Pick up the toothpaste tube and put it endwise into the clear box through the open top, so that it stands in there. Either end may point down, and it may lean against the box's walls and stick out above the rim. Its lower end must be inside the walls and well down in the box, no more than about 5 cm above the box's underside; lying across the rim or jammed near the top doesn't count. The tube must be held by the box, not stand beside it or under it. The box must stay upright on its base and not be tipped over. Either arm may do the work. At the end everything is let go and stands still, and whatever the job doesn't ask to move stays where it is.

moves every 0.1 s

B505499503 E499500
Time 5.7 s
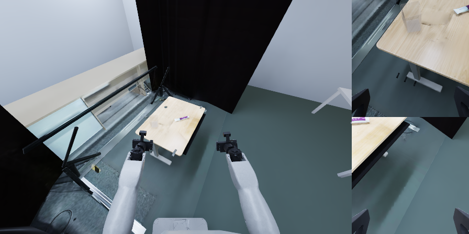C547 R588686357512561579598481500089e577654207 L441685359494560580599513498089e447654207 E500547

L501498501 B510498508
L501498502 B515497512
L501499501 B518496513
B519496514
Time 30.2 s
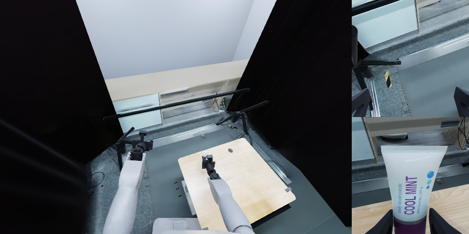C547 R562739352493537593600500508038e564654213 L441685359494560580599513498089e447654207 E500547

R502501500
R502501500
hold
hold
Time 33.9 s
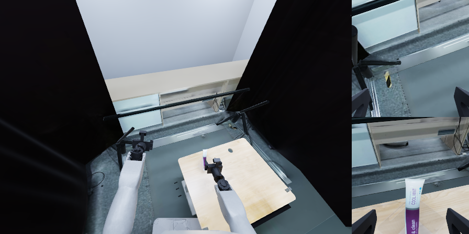C547 R564714336492535593600501508074e568652185 L441685359494560580599513498089e447654207 E500547

done
